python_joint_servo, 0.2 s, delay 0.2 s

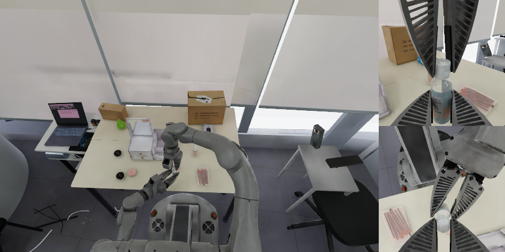R joints 33 -6 -125 -77 28 17 67, 489 45 196, 1 0 -100, 26 96 0, 22. L joints 111 3 -2 -134 9 31 -44, 490 43 131, 73 -61 -30, -64 -77 0, 32. Camera -78 -66 1264, 64 2 -77, 3 -100 0
right.servo_j([0.572, -0.099, -2.182, -1.351, 0.496, 0.303, 1.173])
right.gripper.move(0.022)
left.servo_j([1.945, 0.058, -0.028, -2.346, 0.157, 0.535, -0.763])
left.gripper.move(0.032)

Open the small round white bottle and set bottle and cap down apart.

right.servo_j([0.541, -0.064, -2.177, -1.191, 0.357, 0.756, 1.144])
right.gripper.move(0.015)
left.servo_j([1.946, 0.057, -0.028, -2.336, 0.156, 0.527, -0.762])
left.gripper.move(0.025)
